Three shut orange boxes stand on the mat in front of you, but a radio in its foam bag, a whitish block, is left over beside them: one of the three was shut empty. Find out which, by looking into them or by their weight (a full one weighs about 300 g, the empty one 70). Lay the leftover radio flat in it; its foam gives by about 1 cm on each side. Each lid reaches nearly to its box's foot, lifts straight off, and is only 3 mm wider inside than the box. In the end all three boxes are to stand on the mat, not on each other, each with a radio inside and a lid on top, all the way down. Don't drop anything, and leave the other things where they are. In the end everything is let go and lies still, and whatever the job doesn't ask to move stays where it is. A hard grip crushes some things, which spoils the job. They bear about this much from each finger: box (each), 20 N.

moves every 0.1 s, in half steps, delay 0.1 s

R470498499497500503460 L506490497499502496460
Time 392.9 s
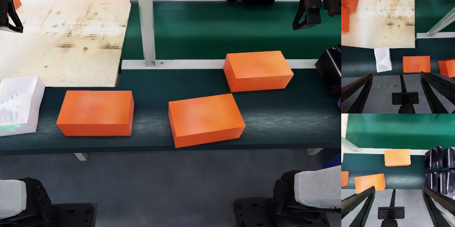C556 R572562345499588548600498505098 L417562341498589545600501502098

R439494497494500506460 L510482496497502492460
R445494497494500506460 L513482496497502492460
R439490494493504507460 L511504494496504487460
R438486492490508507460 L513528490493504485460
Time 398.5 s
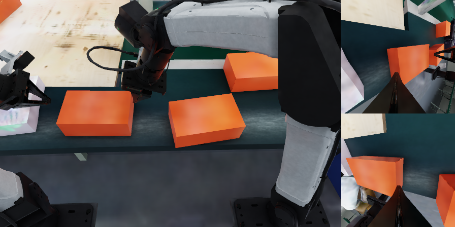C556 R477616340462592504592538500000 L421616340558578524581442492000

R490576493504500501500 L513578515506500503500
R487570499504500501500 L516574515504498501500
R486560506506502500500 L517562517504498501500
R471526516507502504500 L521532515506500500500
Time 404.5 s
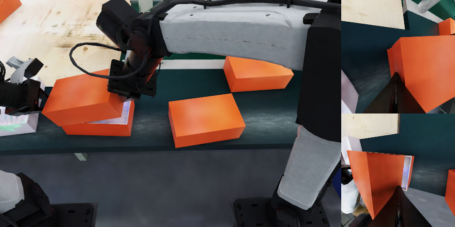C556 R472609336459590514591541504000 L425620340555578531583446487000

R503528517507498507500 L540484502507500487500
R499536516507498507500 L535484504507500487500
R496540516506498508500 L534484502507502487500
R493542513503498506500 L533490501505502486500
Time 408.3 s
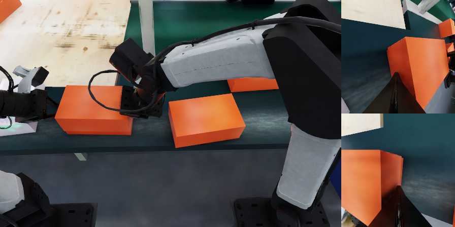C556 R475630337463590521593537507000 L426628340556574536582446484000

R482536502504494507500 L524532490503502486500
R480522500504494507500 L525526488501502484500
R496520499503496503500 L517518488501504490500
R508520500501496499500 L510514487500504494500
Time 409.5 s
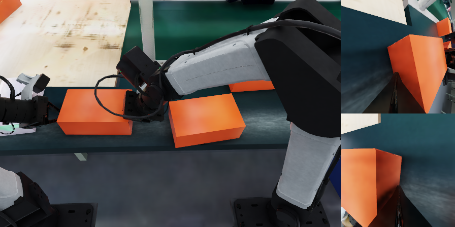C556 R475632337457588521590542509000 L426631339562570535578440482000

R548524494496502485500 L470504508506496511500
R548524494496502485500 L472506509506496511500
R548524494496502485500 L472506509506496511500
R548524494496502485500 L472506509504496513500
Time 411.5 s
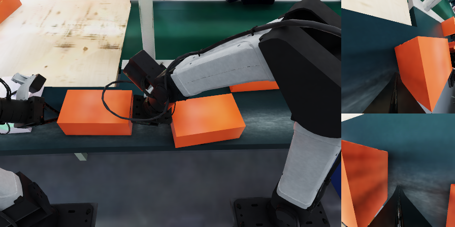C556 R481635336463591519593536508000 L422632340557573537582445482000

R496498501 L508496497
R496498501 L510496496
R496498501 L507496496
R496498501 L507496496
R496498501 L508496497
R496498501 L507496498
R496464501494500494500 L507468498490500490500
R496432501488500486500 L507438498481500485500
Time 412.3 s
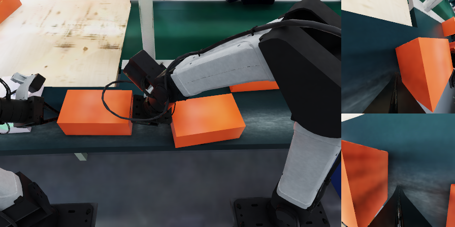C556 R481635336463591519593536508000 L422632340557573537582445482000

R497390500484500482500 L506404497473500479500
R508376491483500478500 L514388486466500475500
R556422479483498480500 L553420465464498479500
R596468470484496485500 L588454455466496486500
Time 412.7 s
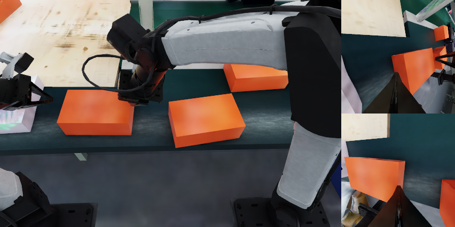C556 R476613340464592518593535507000 L419615345560573534580442485000

R597506469484496488500 L588486452470496491500
R593516476489494495500 L584496459473492496500
R582512482493488502500 L576506468473486502500
R586508483496486507500 L584508470473486507500
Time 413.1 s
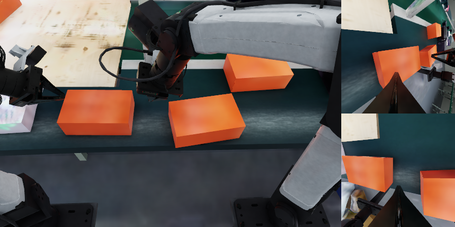C556 R491613338468593514595532505000 L434611340562574526578438489000

R559500493497488509500 L561508481479486507500
R554498494500486511500 L554510485480484509500
R558504492500484511500 L555516484479480510500
R575508486499484513500 L575516480479484513500
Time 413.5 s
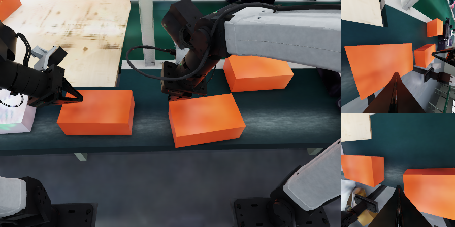C556 R503612338463592515593536508000 L447610337559578522580441494000

R556504491499488510500 L552512486483484512500
R551504491500486511500 L547514492485480513500
R555508486499484513500 L551520491483478514500
R573512485497484514500 L572520486482480516500
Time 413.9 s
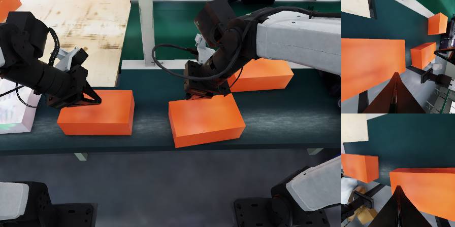C556 R513611339459590517591540509000 L457609335556581519582444497000

R555510486497486511500 L548518491485482513500
R549510481497482511500 L542518497486478514500
R552514478497480514500 L547518501488476516500
R570516476496482516500 L571518499489480517500
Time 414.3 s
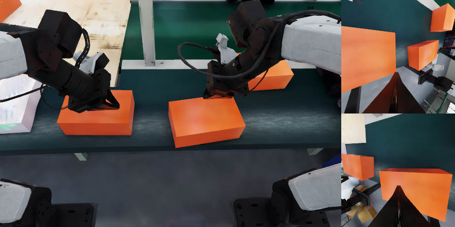C556 R525611341454587518589545512000 L469610331551585514586449503000

R551514477495484514500 L550514506492482514500
R543514475496480516500 L548512513493478516500
R542514474496478516500 L548514513493478516500
R551518474495482517500 L560514508493482516500
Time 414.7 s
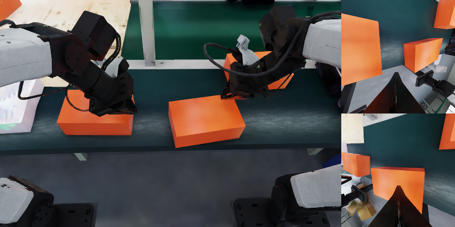C556 R537612341450584519586548515000 L480611330545589511588454507000

R545522474492482517500 L554516508493482513500
R517518471490482516500 L527514512497482511500
R509514473492484514500 L520512514499482510500
R505508477493486516500 L519512510499484510500
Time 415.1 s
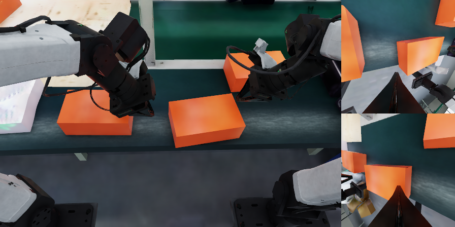C556 R545614340447583517584550519000 L488612329542590509590457511000

R511508480493490516500 L524512510499488510500
R510510484493492516500 L523512508499490510500
R505506486495490514500 L516512510500488508500
R503504486495492514500 L513512507500490508500
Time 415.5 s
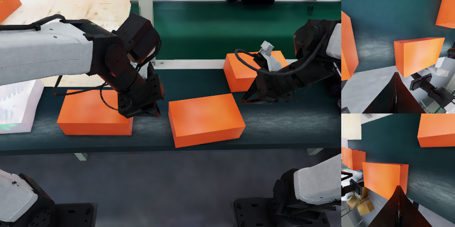C556 R549615340445582517583552521000 L492613328540591508590459513000

R501502487495492514500 L513512507500490508500
R503500489495494514500 L514512508500490508500
R498498490493494513500 L511512508500490508500
R494496492493494513500 L504512507500492508500
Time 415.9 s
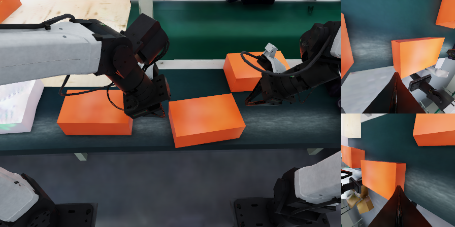C556 R552616339444581516582553522000 L495613328539592508590460515000

R489496492493496513500 L500512508500492508500
R487496490493496513500 L497512509500492508500
R489498489492498514500 L496512507500492508500
R489498489492498514500 L494512506500494508500
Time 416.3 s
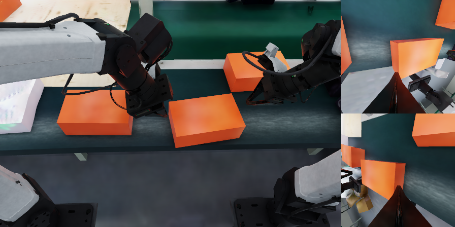C556 R552616339442580515581554524000 L496613329539592508590460516000

R489498492493498510500 L494512506500494508500
R491496494496498507500 L494512503500496506500
R494496497 L496508501
L497504500
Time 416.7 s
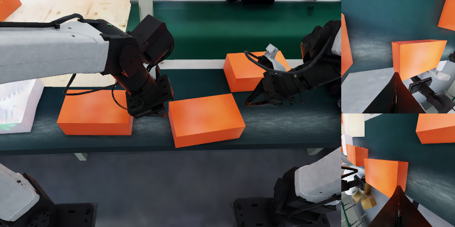C556 R550615338439578513578558523000 L495614329536593509591463517000

hold
hold
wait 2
R499530504503500497500 L507530501501500499500
R496558510506502497500 L516560507503500497500
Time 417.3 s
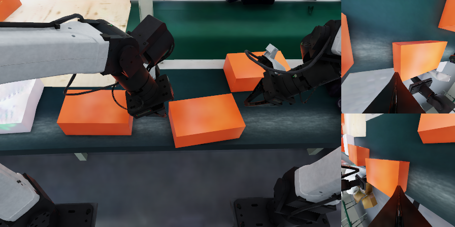C556 R550616339438578513578558523000 L495614329536593510591462517000

R495576511506502497500 L520578508
R490578502501502499500 L514578505501500501500
R486566500500502500500 L511564505503498500500
R477542495 L526530514507500496500
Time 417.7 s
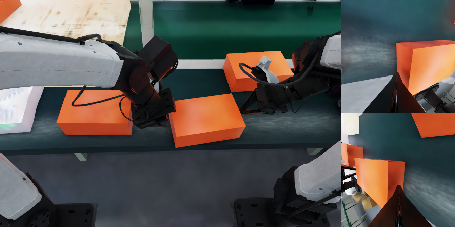C556 R549625338438578512578559522000 L497626329534594508592465518000

R470524491501500501500 L540508522508500491500
R470504488501498504500 L543490522508502489500
R472492486500498508500 L541478523508502486500
R476488488500500508500 L534474522508502486500
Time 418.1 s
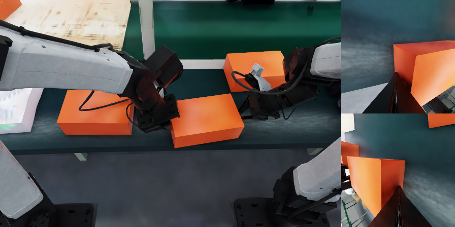C556 R547629337438578512578559522000 L499630329534594509592465517000

R477486486500500508500 L534472519508502486500
R477480481494498509500 L528464514505502489500
R477472475490498510500 L523458508504502490500
R478464476490498510500 L524444507505502489500
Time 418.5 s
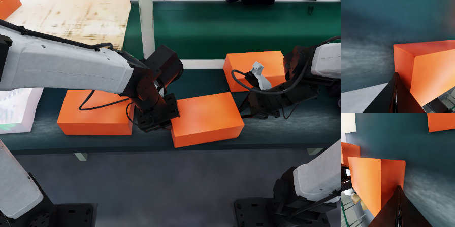C556 R546628337438578512578559522000 L499630329533594508592466518000

R479452482493498510500 L526432511508502486500
R480446489497498509500 L527422512510502484500
R480446489500498508500 L528418514510502484500
R480450489500498508500 L526422511508502486500
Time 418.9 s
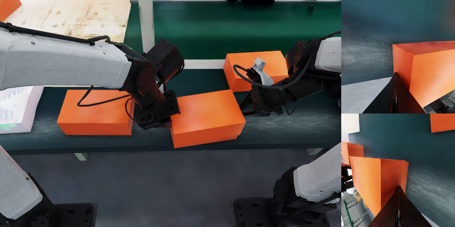C556 R546623337438578511578559522000 L499624329533594508593466518000

R481456488499498510500 L526428508505502486500
R484462490499498510500 L527424509505502486500
R489466492500500508500 L528422508507502484500
R491472492500500508500 L534416511508502483500
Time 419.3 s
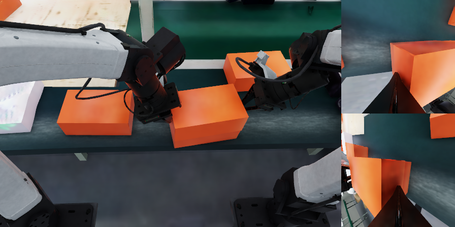C556 R546619337438577511578559522000 L499619329532595507593468518000

R496476490500500508500 L540412514510502481500
R500484489497498509500 L550424515507500484500
R501490487496496510500 L555440518505500486500
R504492487495496511500 L560456516504502487500
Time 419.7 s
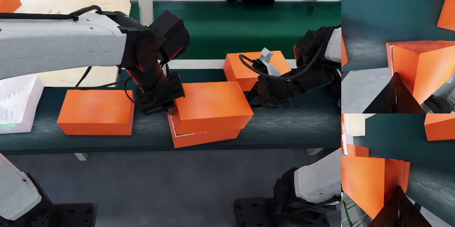C556 R548617338438577513578559522000 L501611330533594508592466518000

R503496489492498511500 L560470516504502487500
R500494489493498510500 L555476515505504486500
R497490489493500510500 L551474513507504484500
R497490489493500510500 L553472515507504484500
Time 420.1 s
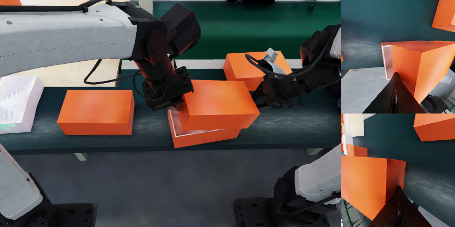C556 R551618338438577512578559522000 L505609331532594508593467518000

R494490489493500510500 L551472516507504484500
R494494492496500507500 L540474514505502486500
R494496492499498504500 L528476511505502486500
R494496492 L527476509505502486500
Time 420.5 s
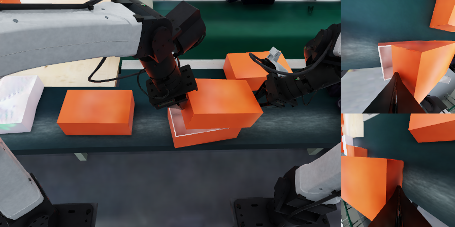C556 R553618339438577513578559522000 L506609331532594508593467518000

R493496490 L527476509505502486500
R491496492 L527476509505502486500
R491496492 L527476509505502486500
R491496492 L527476509505502486500
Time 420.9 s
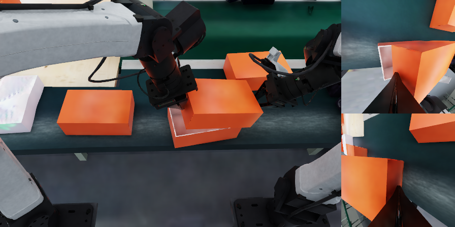C556 R553618339438577513578559523000 L506609331532594509593467518000

R491496492 L527476509505502486500
R491496492 L526478508504502487500
R491496492 L524480510504502487500
R491496492 L521482507504502487500
R489496492 L520484505503502489500
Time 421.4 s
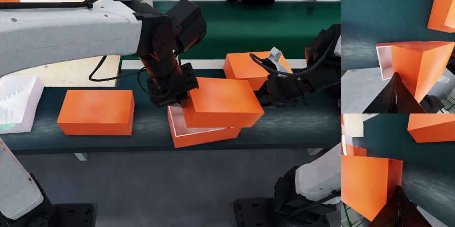C556 R554618339438577513578559522000 L507608332533594509592466518000

R489496492 L518486507504502490500
R489496492 L518486507504502490500
R489494492 L518488507504502490500
R489494492 L517488508504502490500
R489494492 L517488508504502490500
R489494492 L517488508504500493500
R489494492 L517488508504500493500
R489494492 L517488508504500493500
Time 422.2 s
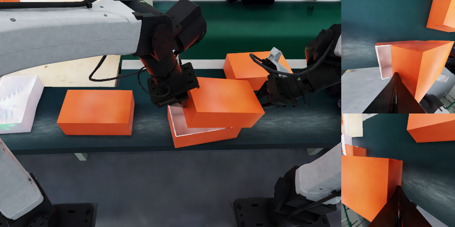C556 R554618339438578513578558522000 L507607331534594509592465518000

R487494493 L516490507504502493500
R487494493 L516492507504502493500
R487494493 L516492507504502493500
R487494493 L516492507504502493500
R487494493 L516492507504502493500
R487494493 L516492507504502493500
R487494493 L516492507504502493500
R487494493 L514492508504502493500
R487494493 L514492508504502493500
R487494493 L516492507504502493500
R476468482493496507500 L509490506507502487500
R466442472489494509500 L503488503510502484500
R466438469487494507500 L503490503510500484500
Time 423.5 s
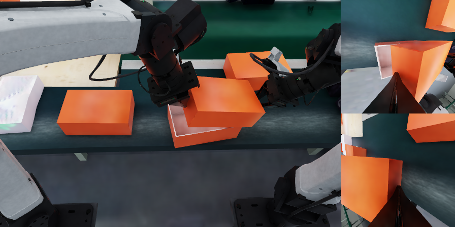C556 R554616339439578512578558522000 L507605331536593510591462518000

R456428479493490507500 L492498503507498487500
R450426491497486506500 L483506506504498493500
R429446498497480509500 L462512505500494494500
R415470501493476510500 L452510504500492494500
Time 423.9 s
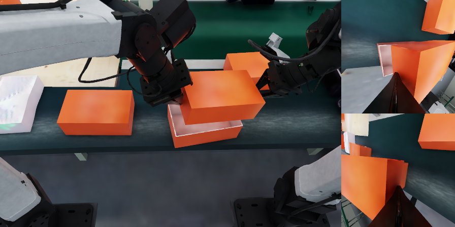C556 R550607341440579511578555530000 L503604331538591513589460520000

R402488500492474511500 L438510498500488494500
R397496503492472511500 L432508498501488496500
R414496503495478511500 L449506501501490496500
R414492506496478510500 L445506502501490496500
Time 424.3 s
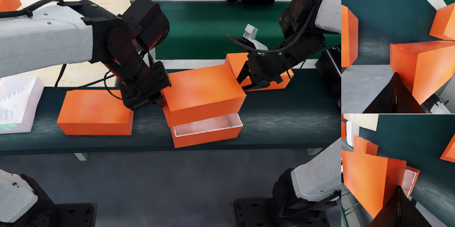C556 R539607343439579501573556539000 L492605330537592514587460528000

R407490507497476511500 L441508501500488497500
R405490509497476511500 L439510500500488497500
R401492507497476511500 L435510498500484500500
R398492507497476511500 L434512500500484497500
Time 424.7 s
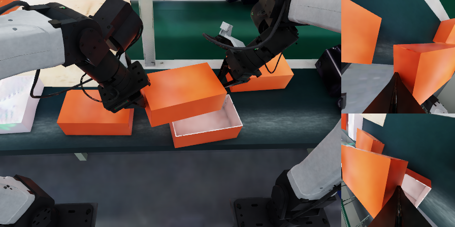C556 R527607345440579492567556548000 L481605329536592517584460537000

R402490506500478511500 L439514500499484499500
R397490506500478511500 L435514498499482499500
R394490506499478510500 L435512495499482499500
R400492506499480510500 L441512495499484499500
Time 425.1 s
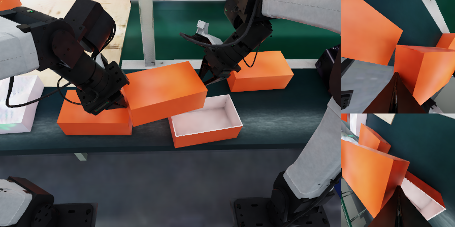C556 R515607347441579485562556555000 L469605329533592521578461548000

R395494499496480510500 L436512494497480497500
R394494492492480509500 L433514494497478497500
R404494490493482507500 L445516494497480497500
R399494492494480509500 L445516488496480496500
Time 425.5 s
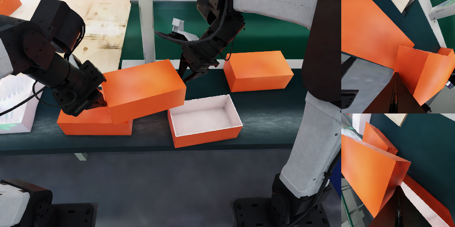C556 R503607349443579478557557559000 L457605330529592527569460560000

R395492493497480509500 L443518490496478496500
R395492496499482510500 L446518490494480494500
R391494506504482513500 L445520488493478496500
R390494513507482513500 L445520488493478496500
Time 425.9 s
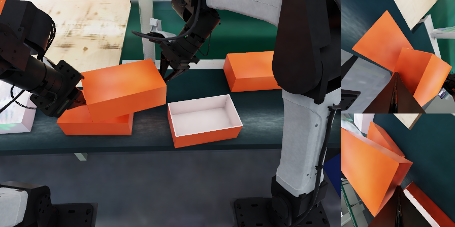C556 R494607349446579473554558561000 L448604330525591533560459569000

R400494514510484513500 L459522485491484497500
R401504518514486517500 L467534488496488496500
R403512520517488520500 L473544493497490494500
R417532511514488517500 L483562489494494494500
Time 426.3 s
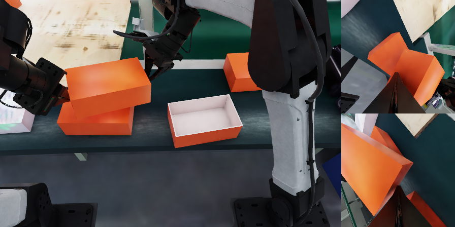C556 R484610352447580470550557565000 L438605333519590540549456575000

R434546502510490515500 L498574479489500495500
R449542495509492514500 L514580466482506493500
R455540489506494514500 L516580457477508492500
R463518503510496515500 L511570449474506495500
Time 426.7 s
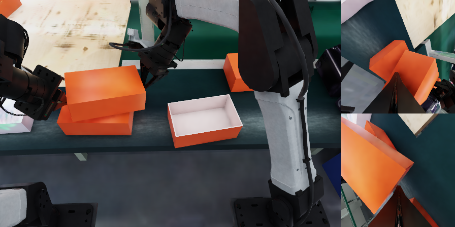C556 R482617351449580469550557565000 L436611334517589543546454576000

R469496517514498517500 L503562436470502496500
R488474530519504518500 L489560414463494495500
R508460538520508519500 L476558396459486494500
R529458542517514517500 L461554385456478494500
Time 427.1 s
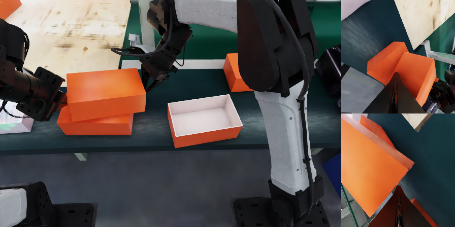C556 R482618349447578468549559564000 L435612334519587545543451576000

R547460549517516508500 L452548381456474496500
R554454547513516501500 L457530392458478501500
R550450535510514496500 L470516401458484503500
R533434524510508496500 L483492420462490505500
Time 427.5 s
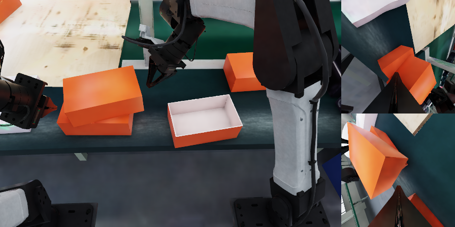C556 R488612351442576469552563558000 L429610329517588545532452582000

R520414525514506497500 L483468434466494506500
R509424531520504500500 L485480441469496509500
R508446530520502500500 L488504438466496509500
R506472528517502497500 L492530434462498508500
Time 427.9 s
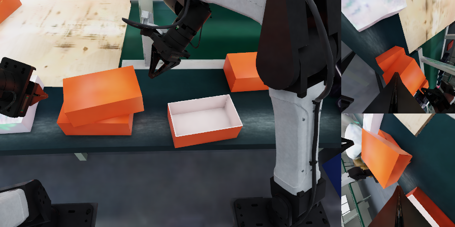C556 R488602351442575469551563558000 L428598331515586549532449580000

R503484531517502497500 L491536435462498508500
R502488535518502498500 L489532442465498508500
R501494537518502498500 L489532445466498509500
R498498537518502498500 L488530446466498509500
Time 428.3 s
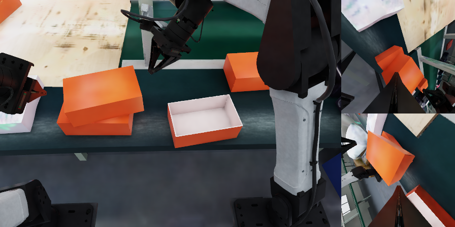C556 R488599351442575469551564558000 L428596331516586549533449579000

R498502537518502498500 L488536444466498509500
R499506535517502497500 L485540441465496508500
R501508534517502497500 L488546438463496509500
R502508535517502497500 L488546438463496509500
